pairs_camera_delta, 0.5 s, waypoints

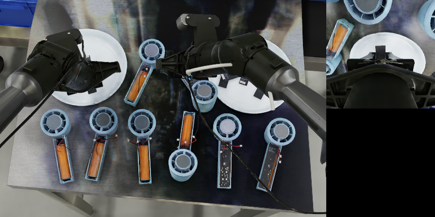R 34 -87 840, -43 1 90, -90 6 -43, 53. L -162 -58 876, 7 8 99, -97 25 5, 18. Camera 859, 1 -35 -94

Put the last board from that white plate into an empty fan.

R: position x=-2 y=+70 z=-46 rotation rx=-40.0 ry=-13.6 rz=+32.1 grip=+1 | L: position x=+92 y=+15 z=-96 rotation rx=-14.1 ry=+28.3 rz=-36.4 grip=-4
